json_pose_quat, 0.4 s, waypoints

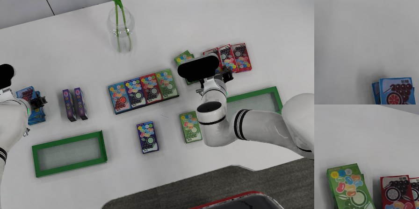R 454 -205 34, 54 -32 -78, -7 -94 34, 46. L 487 309 70, 37 4 -93, 12 -99 0, 45. Camera 130 57 1077, 26 -7 -96, -27 -96 0
{"right": {"position": [0.454, -0.205, 0.034], "rotation": [0.174, 0.943, 0.018, 0.283], "gripper": 0.046}, "left": {"position": [0.487, 0.309, 0.070], "rotation": [0.010, -0.981, -0.058, -0.187], "gripper": 0.045}}

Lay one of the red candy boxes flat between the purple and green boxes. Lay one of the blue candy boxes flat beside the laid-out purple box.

{"right": {"position": [0.446, -0.200, 0.072], "rotation": [0.142, 0.950, 0.008, 0.279], "gripper": 0.039}, "left": {"position": [0.467, 0.284, 0.081], "rotation": [0.010, -0.981, -0.044, -0.187], "gripper": 0.038}}
